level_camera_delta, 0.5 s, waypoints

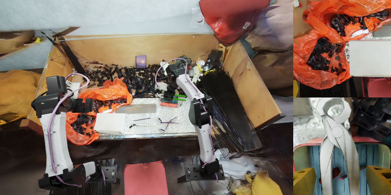R 132 909 554, -25 97 2, 14 2 99, 52. L -315 662 351, -2 89 46, 100 2 1, 94. Camera 972, 0 86 51, 100 0 0

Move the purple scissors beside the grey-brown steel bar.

R504462440502475490505 L500500500
